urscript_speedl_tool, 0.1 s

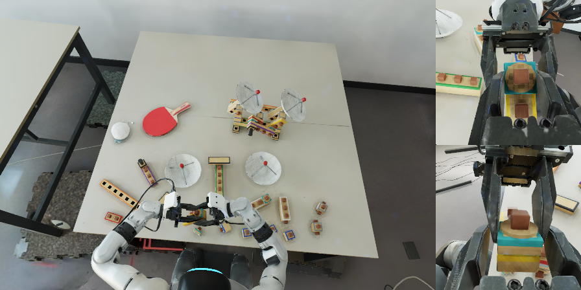R -64 904 197, -94 33 -9, -3 18 98, 51. L -59 889 200, 98 22 -2, 3 -24 -97, 31. Camera 1050, 1 88 47, 100 -1 0

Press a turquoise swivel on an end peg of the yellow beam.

speedl(in_tool([0.006, 0.010, -0.089, 0.00, 0.00, 0.00]), a=5) # right
rq_move(98) # right
speedl(in_tool([-0.063, -0.027, -0.029, 0.58, -0.17, -0.32]), a=5) # left
rq_move(255) # left
